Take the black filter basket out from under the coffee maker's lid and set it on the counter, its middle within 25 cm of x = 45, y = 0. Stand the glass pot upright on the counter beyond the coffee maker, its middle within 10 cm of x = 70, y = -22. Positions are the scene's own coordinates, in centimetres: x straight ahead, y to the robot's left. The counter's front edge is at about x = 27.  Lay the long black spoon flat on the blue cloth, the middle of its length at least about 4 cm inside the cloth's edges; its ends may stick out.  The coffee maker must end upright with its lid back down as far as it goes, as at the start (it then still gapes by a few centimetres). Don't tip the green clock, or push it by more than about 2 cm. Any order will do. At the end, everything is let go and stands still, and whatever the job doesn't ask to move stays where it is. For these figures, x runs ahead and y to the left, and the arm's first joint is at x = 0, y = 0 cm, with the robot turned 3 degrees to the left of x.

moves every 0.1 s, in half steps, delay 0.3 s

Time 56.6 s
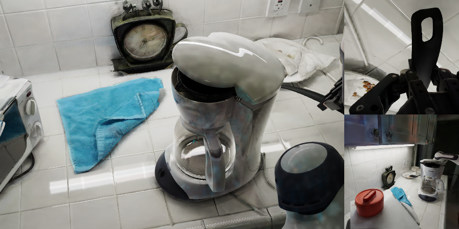C546 R598713465462589526449503414024e558651347

R499502504
hold
hold
hold
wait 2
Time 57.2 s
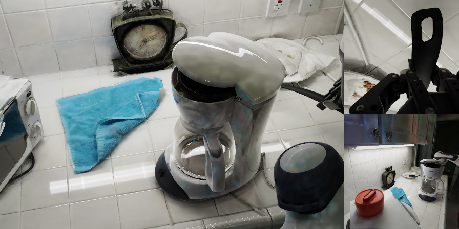C546 R597714466461589526449503414024e558651347

R494476495498506499490
R486452488497512500490
R471406478494524500490
R459366465490532499490
R446334449486540498490
R436320436483544499490
R424322428480546496490
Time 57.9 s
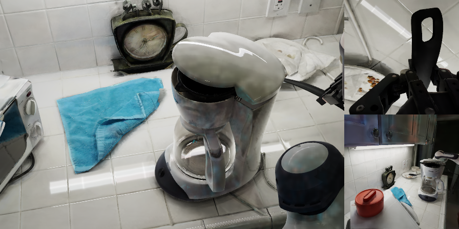C546 R596707467462588529444502417024e558648345

R414332425478546495490
R398350422478546492490
R387364420476544488490
R372384419477542483490
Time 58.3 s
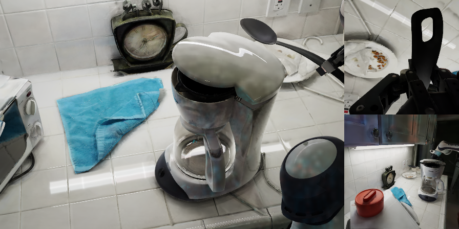C546 R589678463466588533428498431024e556631334

R364400419477542481490
R354420419478540476490
R348438419478538473490
R346454422479536472490
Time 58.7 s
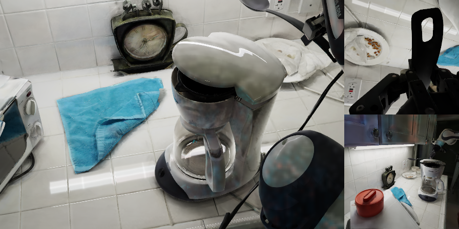C546 R572651456473591533416495446024e547613323

R348466426479536469490
R348476432480536470490
R348478435479534472490
R346494438484534473490
